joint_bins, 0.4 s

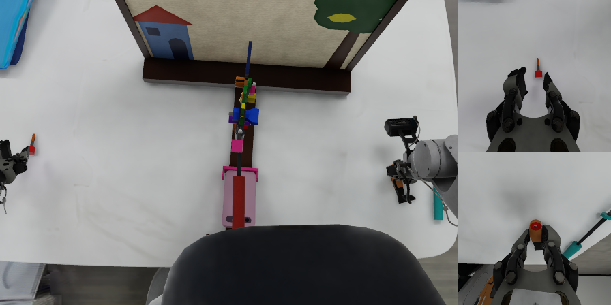R joints -57 -28 35 -86 -20 16 62, 327 -395 13, 0 0 -100, 9 -100 0, 23. L joints 31 -12 22 -77 -3 -5 13, 363 551 59, 66 -3 -75, -4 -100 0, 32. Camera 193 31 1072, 17 0 -99, 1 -100 0

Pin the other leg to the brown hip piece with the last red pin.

128 128 128 128 128 128 128 0 135 124 130 129 126 130 146 69
